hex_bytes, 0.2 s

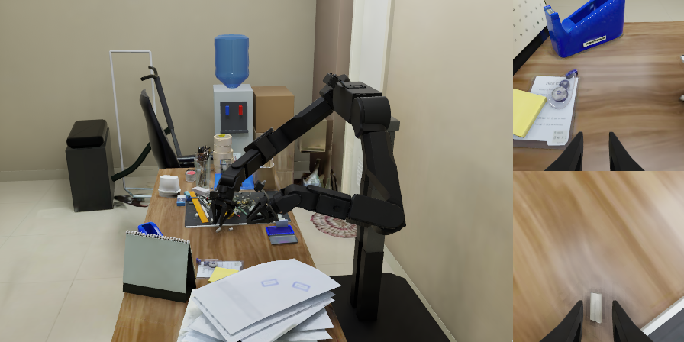R -146 787 1584, -27 82 -50, -89 -1 46, 23. L -23 689 1410, -86 50 -5, -6 -1 100, 20. Camera 824, 0 34 94, 100 0 0

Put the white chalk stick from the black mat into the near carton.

7977F789A8057F6804C37800800800800800800CD1
